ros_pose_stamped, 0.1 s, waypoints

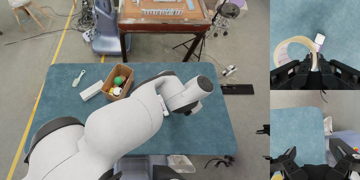R 285 -536 300, -4 2 -100, -100 2 4, 85. L 476 -207 148, 5 7 -100, -67 74 2, 9. Camera 246 3 852, 40 4 -92, 9 -100 0
right_pose: {position: {x: 0.2847, y: -0.5358, z: 0.2998}, orientation: {x: 0.699, y: -0.715, z: -0.022, w: 0.005}}
right_gripper: {position: 0.0850}
left_pose: {position: {x: 0.4759, y: -0.2068, z: 0.1479}, orientation: {x: -0.356, y: 0.933, z: 0.026, w: 0.036}}
left_gripper: {position: 0.0089}

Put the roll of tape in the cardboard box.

right_pose: {position: {x: 0.2850, y: -0.5358, z: 0.3000}, orientation: {x: 0.699, y: -0.715, z: -0.022, w: 0.005}}
left_pose: {position: {x: 0.4736, y: -0.1594, z: 0.1713}, orientation: {x: -0.344, y: 0.938, z: 0.028, w: 0.018}}
left_gripper: {position: 0.0001}
